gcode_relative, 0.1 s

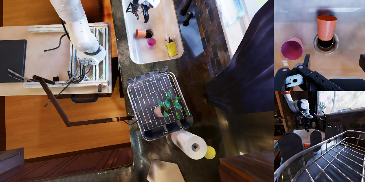R 374 261 24, -1 0 -100, -12 99 0, 88. Camera 307 -440 965, 0 14 -99, 100 -2 -1

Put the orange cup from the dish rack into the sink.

G91 G1 X-0.1 Y-0.5 Z-0.3 A0.0 B0.0 C0.0 S88.0
